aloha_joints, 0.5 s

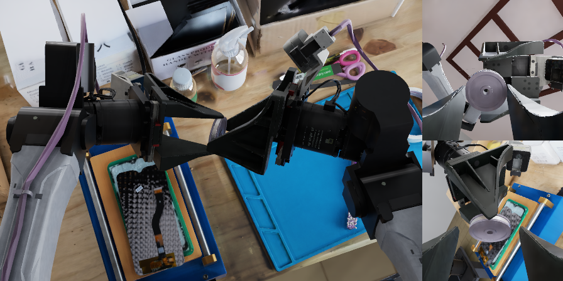R joints -9 61 40 6 -58 35, 295 -117 259, 63 76 -13, 46 -51 -73, 72. L joints -24 112 95 -45 66 -75, 308 -98 250, -21 -91 -37, 63 -41 66, 47. Camera 94 -15 952, 27 -11 -96, -38 -93 0
[-0.427, 1.961, 1.666, -0.792, 1.145, -1.300, 0.54, -0.151, 1.061, 0.696, 0.112, -1.019, 0.619, 0.83]

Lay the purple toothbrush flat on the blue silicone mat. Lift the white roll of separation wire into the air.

[-0.426, 1.961, 1.666, -0.792, 1.148, -1.301, 0.41, -0.149, 1.064, 0.705, 0.101, -1.008, 0.609, 0.41]
